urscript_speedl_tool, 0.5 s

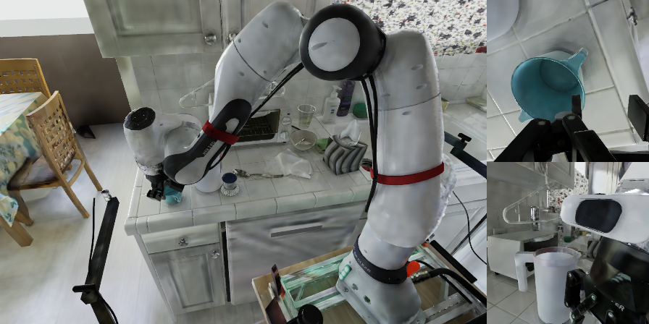R -258 604 591, -9 95 28, -21 26 -94, 41. Camera 925, 0 63 78, 100 0 0

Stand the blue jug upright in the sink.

speedl(in_tool([0.000, 0.002, 0.001, 0.00, 0.00, 0.00]), a=5)
rq_move(127)
